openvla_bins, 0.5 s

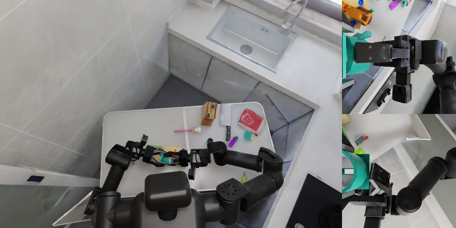R -24 256 1112, -97 8 21, -19 -77 -60, 54. L -36 257 1110, 95 31 9, -13 63 -77, 67. Camera 1373, 0 -35 -93

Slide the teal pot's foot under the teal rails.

125 128 127 133 150 112 98 84 117 125 137 119 107 160
